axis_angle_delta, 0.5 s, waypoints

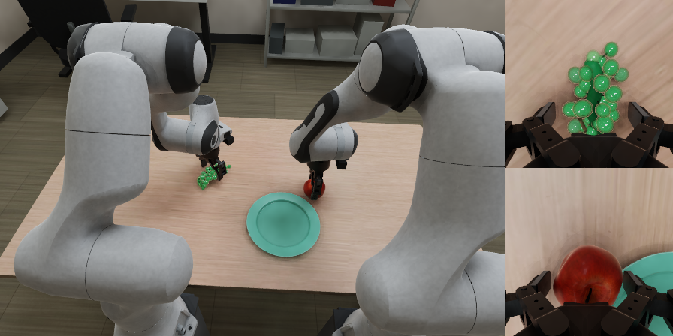R 479 -148 38, -19 0 -98, -98 -1 19, 85. L 542 223 18, 0 0 -100, -64 -77 0, 85. Camera -173 22 880, 65 4 -75, 8 -100 1

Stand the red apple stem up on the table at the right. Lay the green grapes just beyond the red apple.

right rotation: -0.07 0.99 0.12 0.1; gripper: 3.1
left position: 0.0 0.0 0.2; rotation: -0.24 0.24 0.94 0.4; gripper: 3.1
